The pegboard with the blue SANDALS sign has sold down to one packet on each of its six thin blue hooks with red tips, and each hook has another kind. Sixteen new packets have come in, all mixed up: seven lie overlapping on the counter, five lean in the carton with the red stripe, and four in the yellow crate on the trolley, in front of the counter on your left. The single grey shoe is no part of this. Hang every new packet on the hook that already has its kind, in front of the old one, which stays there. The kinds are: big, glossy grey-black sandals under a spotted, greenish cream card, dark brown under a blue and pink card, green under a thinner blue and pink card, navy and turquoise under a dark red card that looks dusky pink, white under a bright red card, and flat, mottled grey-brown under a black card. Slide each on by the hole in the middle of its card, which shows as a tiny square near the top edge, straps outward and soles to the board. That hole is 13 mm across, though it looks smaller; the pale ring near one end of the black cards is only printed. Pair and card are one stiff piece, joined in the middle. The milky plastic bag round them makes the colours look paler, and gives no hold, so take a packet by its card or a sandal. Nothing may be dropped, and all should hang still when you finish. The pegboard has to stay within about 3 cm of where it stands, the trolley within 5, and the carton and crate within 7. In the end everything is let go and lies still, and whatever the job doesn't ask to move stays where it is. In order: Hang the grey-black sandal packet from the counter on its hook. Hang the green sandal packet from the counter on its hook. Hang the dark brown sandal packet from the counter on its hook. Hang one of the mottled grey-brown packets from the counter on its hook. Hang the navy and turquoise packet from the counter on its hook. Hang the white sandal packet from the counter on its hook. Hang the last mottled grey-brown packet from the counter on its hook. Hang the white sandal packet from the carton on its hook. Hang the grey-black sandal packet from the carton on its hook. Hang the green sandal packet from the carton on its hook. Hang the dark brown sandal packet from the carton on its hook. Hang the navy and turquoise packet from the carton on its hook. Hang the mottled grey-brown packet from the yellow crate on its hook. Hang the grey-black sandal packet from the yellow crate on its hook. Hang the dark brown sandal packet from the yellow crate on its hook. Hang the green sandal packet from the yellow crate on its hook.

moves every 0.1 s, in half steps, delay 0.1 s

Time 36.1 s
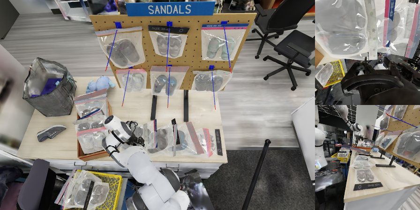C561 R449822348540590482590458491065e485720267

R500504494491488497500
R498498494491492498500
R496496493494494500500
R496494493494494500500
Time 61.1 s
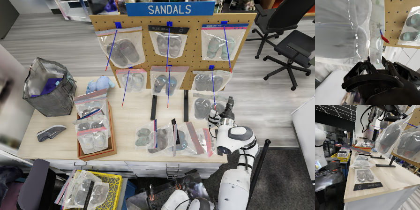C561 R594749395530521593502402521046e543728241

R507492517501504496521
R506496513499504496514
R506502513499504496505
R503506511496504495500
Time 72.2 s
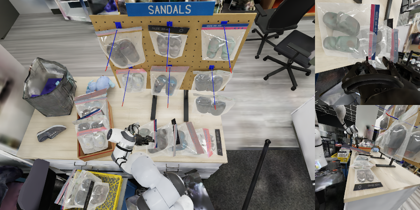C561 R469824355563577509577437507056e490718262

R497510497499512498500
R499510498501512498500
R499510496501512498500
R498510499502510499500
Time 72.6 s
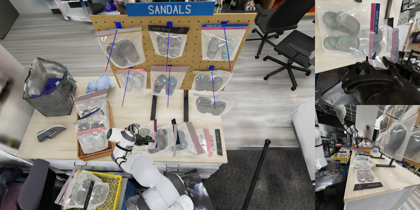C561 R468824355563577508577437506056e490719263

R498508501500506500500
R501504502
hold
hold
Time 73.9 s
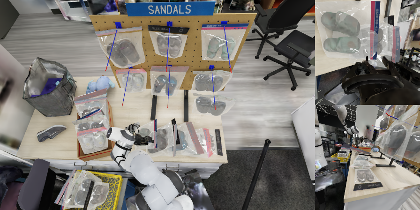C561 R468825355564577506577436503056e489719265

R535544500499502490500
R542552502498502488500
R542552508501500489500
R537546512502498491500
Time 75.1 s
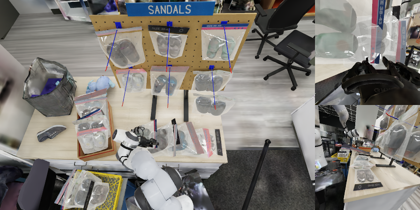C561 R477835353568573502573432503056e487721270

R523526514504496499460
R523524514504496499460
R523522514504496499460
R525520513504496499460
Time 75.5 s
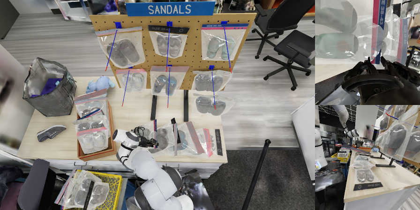C561 R477836354568574502574432503039e488721270

R522518512504496499465
R520518513503496497465
R520516511504498499465
R517514509
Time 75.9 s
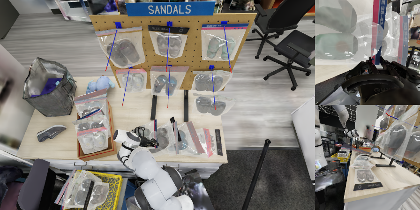C561 R477837354568574503573432503035e488721270

R517514509
R515514508
R512512507
R512512505
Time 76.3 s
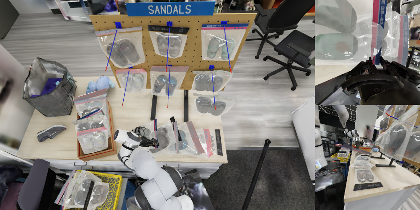C561 R478837355568573503573432503035e488721270

R512512505
R512512505
R512512505
R512512505
R512512505
R512512505
R510512505
R509512503
R509512503
R509512503
R509512503
R509512503
R509506503
R507498504
R501476504
R497454503
R485420498
R475390493498502501490
R455370474493510504490
R437362456488516508490
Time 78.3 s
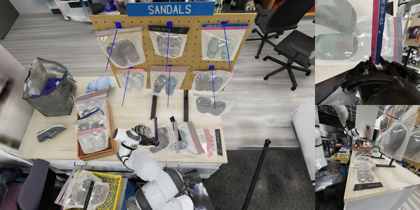C561 R478830355569573503573431501035e489720267

R424370435481526512490
R416380421477532513490
R412390416475538514490
R412396416472542512490
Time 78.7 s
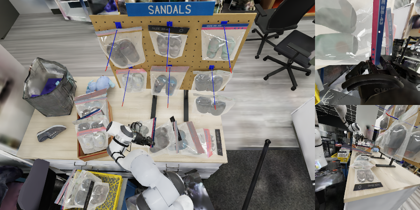C561 R471813346565575488575434494035e490719264

R413402420474546510490
R413406426476548509490
R417412431477548507490
R420414436477550507490
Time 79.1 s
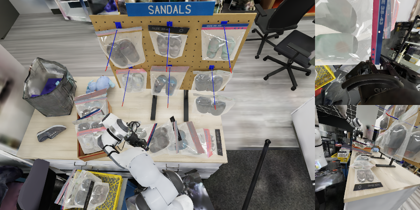C561 R462799334556575466575436484035e489719265

R428414440477550507490
R438414446477552507490
R448416453477552507490
R454418457478552509490
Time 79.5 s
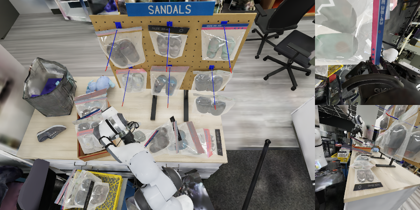C561 R454789325543572446571436471035e487720269

R461420461478550509490
R468422464478550511490
R476424468480550510490
R481424470480550510490
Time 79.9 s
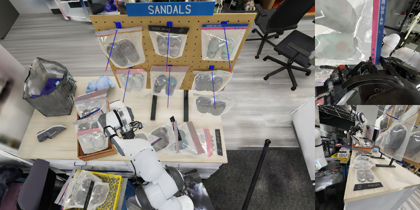C561 R451780319524567430563434459035e489721270

R488424474480550510490
R494422475481550512490
R500422479481550512490
R504422480483550513490
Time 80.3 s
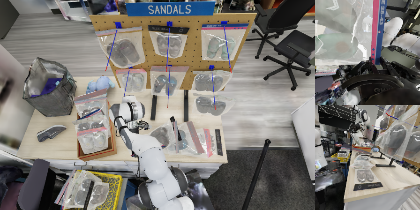C561 R450772318502561420554432450035e493720270

R509424483481548514490
R512426484481548514490
R515426487481548514490
R516424489481550514490
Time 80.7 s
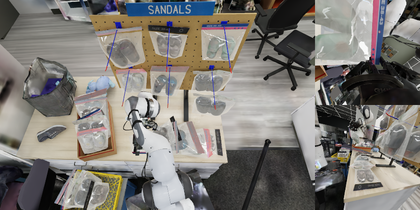C561 R453763319478554418543430443035e498719268

R519422494482550516490
R522420496484550515490
R525420499484548515490
R526418503484548515490
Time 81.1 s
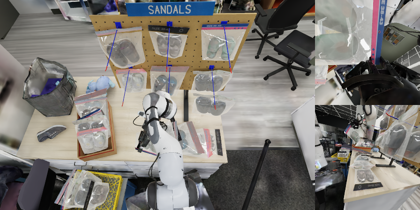C561 R458755321454546424530427438035e502718263

R527418507484548515490
R530416510484550515490
R533416513486550517490
R536416516488550516490
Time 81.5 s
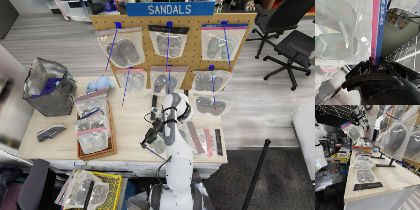C561 R465745325434537435518424438035e506717258

R538418522490552516490
R540418523490552516490
R543418527490552516490
R547418525490552516490
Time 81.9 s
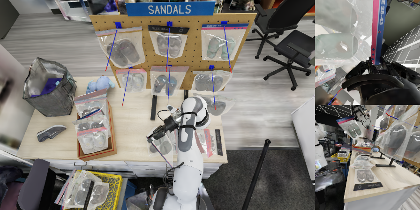C561 R475735330415529456504420440035e509717251

R552420528493550517490
R556420527493550517490
R558422526494550516490
R560424526494548516490
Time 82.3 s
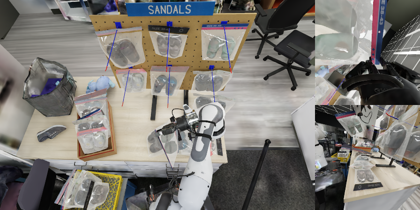C561 R486726336405522479493418444035e510717244

R541438517496536514490
R543440516496534516490
R546440520496534516490
R537446518498530515490
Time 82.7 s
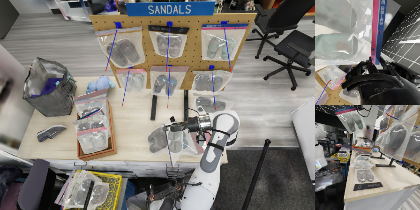C561 R495720339402518497486416448035e511717239

R547444517498532515490
R552442520496534516490
R544446516498530515490
R551444516498532515490
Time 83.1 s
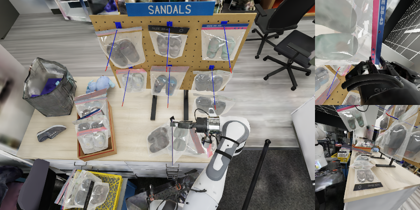C561 R504716344402514514481414453035e510717235

R555442517499534517490
R548446515498530515490
R553444516499530517490
R558444518497532518490
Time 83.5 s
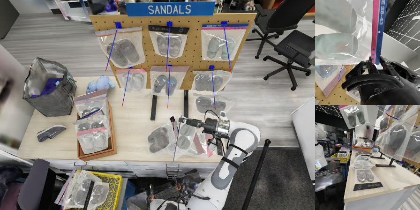C561 R515711347405509531478412458035e510718232

R551448516499528517490
R555448517499530517490
R560446518499532517490
R550450514498528515490
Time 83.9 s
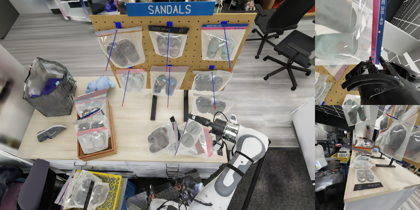C561 R526707350412505547476409465035e509718230

R555448515499530517490
R561448515499532517490
R550452514501528516490
R555450515499530517490
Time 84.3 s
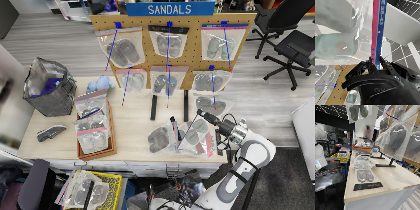C561 R539703354423501564476407472035e508719227

R560448518499532517490
R546452515500528515490
R548452515501530516490
R554450519499534517490
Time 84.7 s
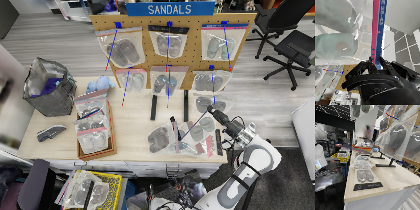C561 R549700356434498575477405478035e507719226

R539454518500528515490
R543452516500530515490
R549450519501532516490
R536456516502526514490
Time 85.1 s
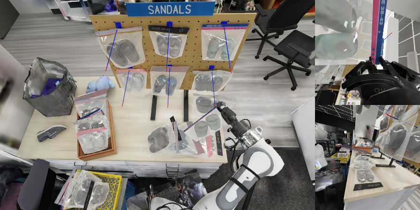C561 R560696359448497586480403484035e505719224

R541454517502530514490
R550454520501534516490
R534458517502526514490
R532458516503526511490
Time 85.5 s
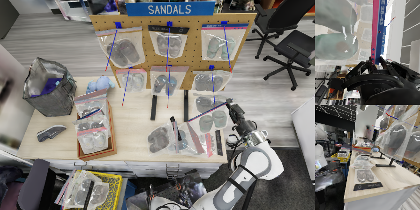C561 R571693361465495594484402489035e504719224

R529458514503524511490
R532456516505526511490
R514460512505518509490
R510460512506514507490
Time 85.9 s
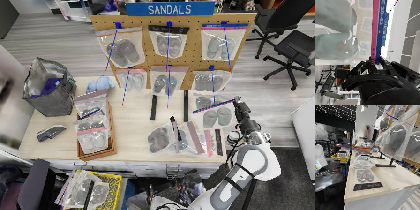C561 R579691362480494598487401492035e502719224

R505462511506512507490
R505462511506512507490
R502462512506510505490
R500462513506508505490
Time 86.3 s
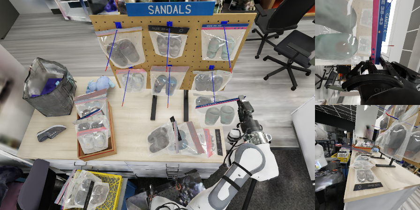C561 R584690363488493599489401492035e502719225

R498462513506508505490
R500462513506508505490
R498462513506506505490
R491464513505502503490
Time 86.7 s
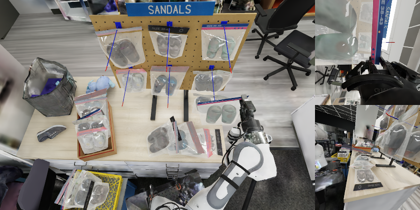C561 R586689363494493600491401493035e501719225

R488466514505500503490
R486468515
R484468515
R484468515506498500490
